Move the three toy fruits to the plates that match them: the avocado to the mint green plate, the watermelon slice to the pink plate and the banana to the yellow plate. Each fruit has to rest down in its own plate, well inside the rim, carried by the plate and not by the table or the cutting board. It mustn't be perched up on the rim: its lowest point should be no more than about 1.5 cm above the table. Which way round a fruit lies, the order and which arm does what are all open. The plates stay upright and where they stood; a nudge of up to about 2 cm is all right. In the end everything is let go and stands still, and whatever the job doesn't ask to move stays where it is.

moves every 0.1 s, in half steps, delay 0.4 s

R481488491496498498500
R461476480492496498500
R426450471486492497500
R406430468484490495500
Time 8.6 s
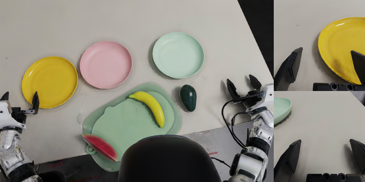C573 R589654315480518596598506519083e572629239 L402646299490526596598517506083e437627222

R390426461478486493500
R390428457475486490500
R393442451471486488500
R391458443469486488500
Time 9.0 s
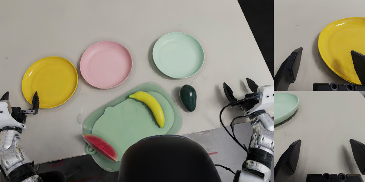C573 R583650310479527594598504521083e573631229 L402646299490526596598517506083e437627222

R399484442471490488500
R405498444475492488500
R429512453481494491500
R448518461486494493500e479518517
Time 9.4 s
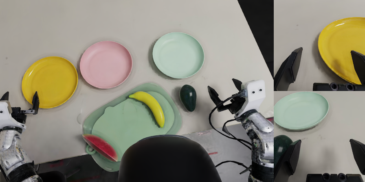C573 R563639303473542587596502529083e575629224 L402646299490526596598517506083e437627222

R478516475490498495500e494504500
R487508487
R496506496
hold
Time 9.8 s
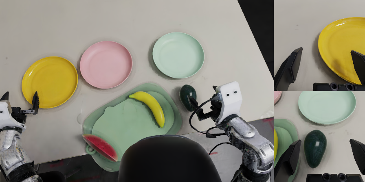C573 R548636296471553580594501533083e572632230 L402646299490526596598517506083e437627222

hold
hold
hold
hold
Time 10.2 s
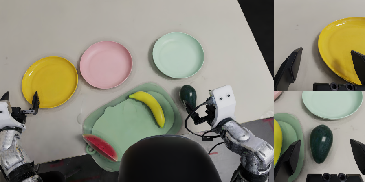C573 R545638293471556578594500535083e571632230 L402646299490526596598517506083e437627222

hold
hold
R491516511500498500500
R485534523500494500500
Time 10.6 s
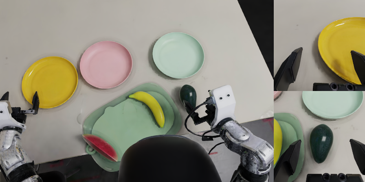C573 R545638293471557577594500534083e571632230 L402646299490526596598517506083e437627222

R482554531500490498500e515488485
R480560531502488498500
R483554523502492498500
R487544515
R494532508
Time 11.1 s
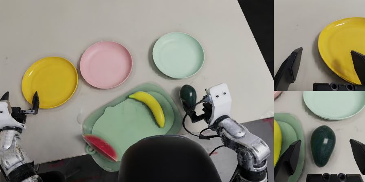C573 R543642296469557576593501537083e572632229 L402646299490526596598517506083e437627222

R496526504
R498514500500500500460
R500504500500500500460
R500500500500500500460
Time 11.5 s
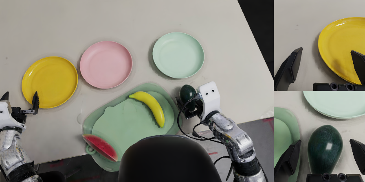C573 R541651300467557575592500540083e572631228 L402646299490526596598517506083e437627222

R500500500502500500460
R500500500502500500460
R500500498500500500460
R498478498
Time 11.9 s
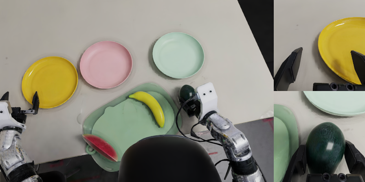C573 R541653300467557575592500540055e572631228 L402646299490526596598517506083e437627222

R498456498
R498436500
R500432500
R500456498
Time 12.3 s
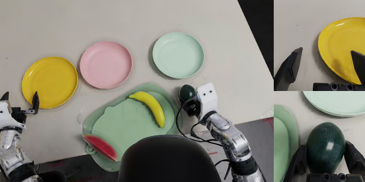C573 R541653300467557575592500540054e572631228 L402646299490526596598517506083e437627222

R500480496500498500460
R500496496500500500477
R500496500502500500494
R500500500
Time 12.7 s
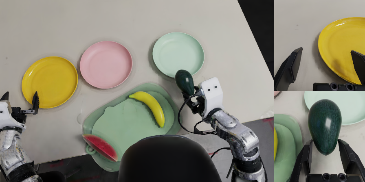C573 R540645300467557576592500540042e572631232 L402646299490526596598517506083e437627222

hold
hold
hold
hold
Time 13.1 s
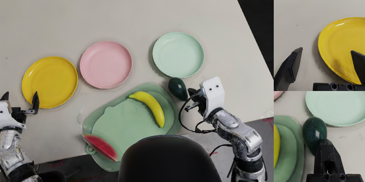C573 R541642300467557575592500540000e572631233 L402646299490526596598517506083e437627222

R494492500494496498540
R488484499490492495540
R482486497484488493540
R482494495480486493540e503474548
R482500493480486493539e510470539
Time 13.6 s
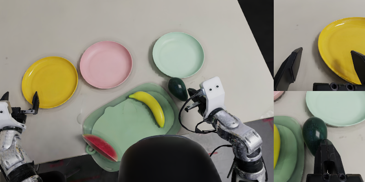C573 R540642300467557575591500540005e572631234 L402646299490526596598517506083e437627222

R481506491482486495525
R482506493488490499509
R492504498494496500500
hold
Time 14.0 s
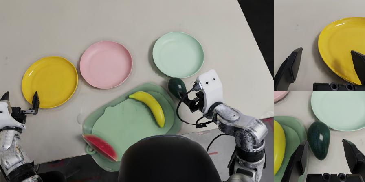C573 R538639301465563569589498546066e571628242 L402646299490526596598517506083e437627222

hold
hold
R498496502
hold
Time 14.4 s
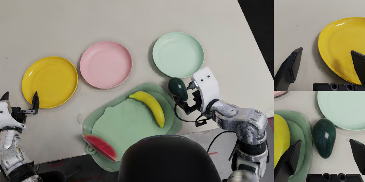C573 R536640300463568564586500551082e572626245 L402646299490526596598517506083e437627222

hold
hold
hold
R493518512500504500500
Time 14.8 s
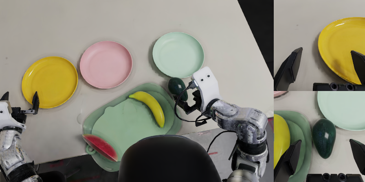C573 R536639300463568563586500551082e571626245 L402646299490526596598517506083e437627222

R487538521500508500500
R484554531502514500496
R486560533500516498500e492510494
R488550529502510498500e498502498
R491542523500506498500
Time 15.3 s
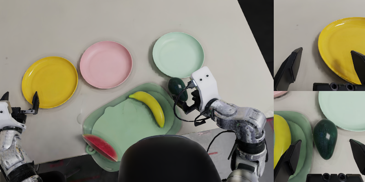C573 R535640300462568563586501551082e571626246 L402646299490526596598517506083e437627222

R493528520
R495522514
R497510510504500498460
R498502506504500498460
